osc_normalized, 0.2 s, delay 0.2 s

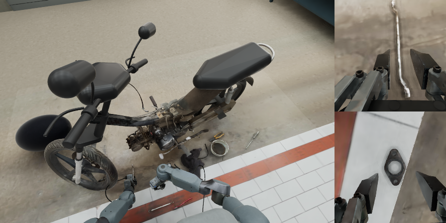R 357 76 92, -6 17 -98, 93 38 0, 53. L 489 268 41, 64 -9 -77, -13 -99 0, 26. Camera 112 74 1493, 53 -14 -83, -26 -96 0

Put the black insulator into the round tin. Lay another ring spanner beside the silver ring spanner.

[0.004, 0.003, 0.003, 0.000, 0.000, 0.000, -0.06, 0.004, 0.000, 0.003, 0.000, 0.000, 0.000, 0.48]
